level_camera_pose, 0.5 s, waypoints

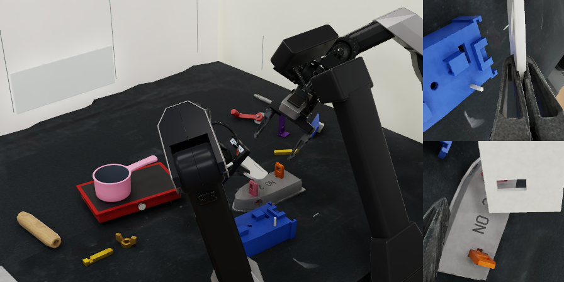R 140 686 1215, -55 78 -31, -79 -37 48, 86. L 65 685 1098, 55 61 57, 62 -75 21, 5. Camera 843, 0 49 87, 100 0 0
R535672554445578469421463548086 L516671525555561557562425521005

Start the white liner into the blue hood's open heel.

R535672555448579467443497582087 L497666510551557565583448480000
